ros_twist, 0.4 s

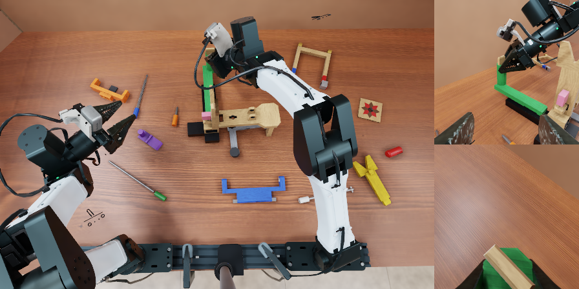R 568 42 100, 52 59 -61, 75 -66 0, 30. L 338 249 204, 70 -71 -6, -71 -70 -2, 50. Camera 62 30 787, 31 0 -95, -1 -100 0

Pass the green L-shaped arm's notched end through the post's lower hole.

right_twist: {linear: {x: -0.012, y: 0.000, z: 0.001}, angular: {x: 0.00, y: -0.01, z: 0.00}}
right_gripper: {position: 0.019}
left_twist: {linear: {x: 0.000, y: 0.000, z: 0.000}, angular: {x: 0.00, y: 0.00, z: 0.00}}
left_gripper: {position: 0.050}
